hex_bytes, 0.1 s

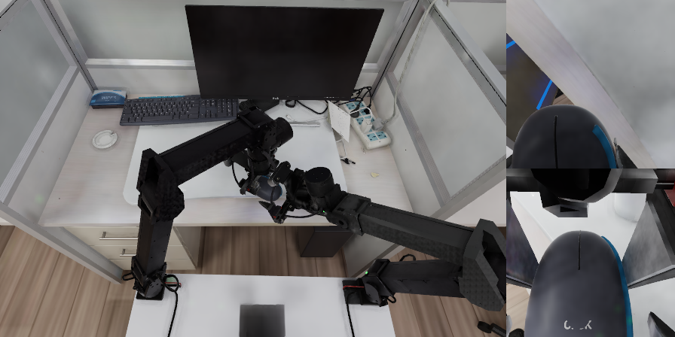R 67 697 387, -72 51 47, 54 0 84, 88. L 38 696 406, 6 100 -6, 54 2 84, 59. Camera 847, 2 83 55, 100 -2 0

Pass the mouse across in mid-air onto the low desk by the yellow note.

7FC8027FA800800800000800800800800800800C8C
